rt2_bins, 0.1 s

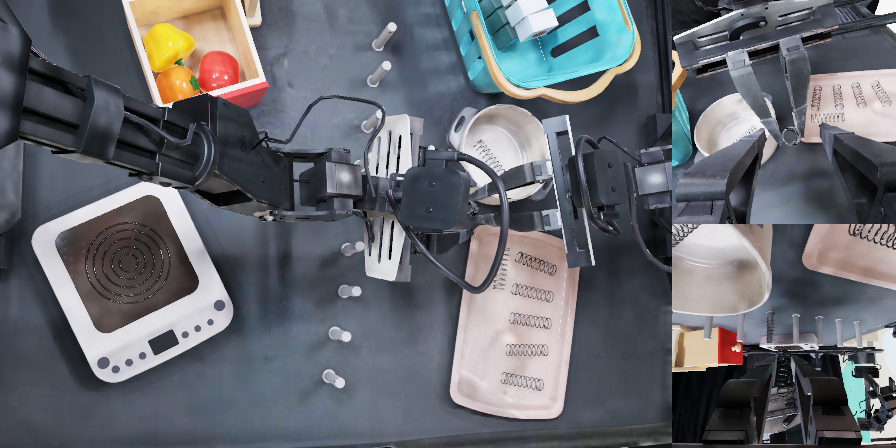R -41 -94 98, -9 83 -55, -99 -11 0, 14. L -44 -67 125, -3 -94 -34, -99 8 -14, 41. Camera -120 202 715, 10 -22 -97, -3 -97 22

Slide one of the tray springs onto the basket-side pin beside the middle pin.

0 128 128 128 128 128 128 255 128 128 128 128 128 128 80
